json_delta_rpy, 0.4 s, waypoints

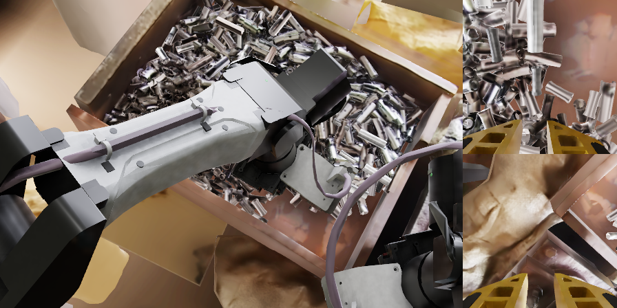R 225 -194 118, 3 2 -100, 89 46 4, 19. L 360 -27 43, 13 -14 -98, -94 29 -16, 18. Camera 108 -28 702, 36 10 -93, 27 -96 0

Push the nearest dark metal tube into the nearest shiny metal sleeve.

{"right": {"position": {"x": 0.0, "y": 0.0, "z": -0.8}, "rotation": {"roll": -0.2, "pitch": 0.2, "yaw": 0.3}}, "left": {"position": {"x": -0.7, "y": -3.3, "z": -3.4}, "rotation": {"roll": -1.1, "pitch": 0.5, "yaw": 0.3}}}
